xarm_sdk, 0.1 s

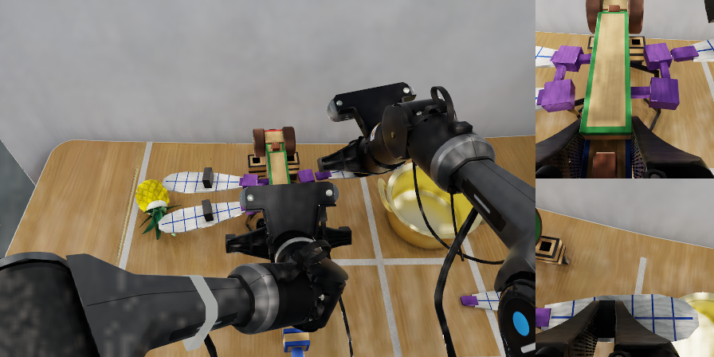R 377 -106 145, 52 7 -85, 22 -97 6, 12. L 274 21 123, 77 6 -64, 8 -100 0, 31. Camera -51 43 661, 60 0 -80, 0 -100 0
right.set_servo_cartesian([376.8, -105.9, 145.2, 176.3, -31.4, 14.4])
right.set_gripper_position(100)
left.set_servo_cartesian([274.4, 20.8, 123.2, -179.9, -50.3, 4.6])
left.set_gripper_position(264)

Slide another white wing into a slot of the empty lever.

right.set_servo_cartesian([376.5, -101.7, 146.0, 176.5, -31.8, 14.4])
right.set_gripper_position(0)
left.set_servo_cartesian([274.5, 20.8, 123.2, -179.9, -50.3, 4.6])
left.set_gripper_position(157)
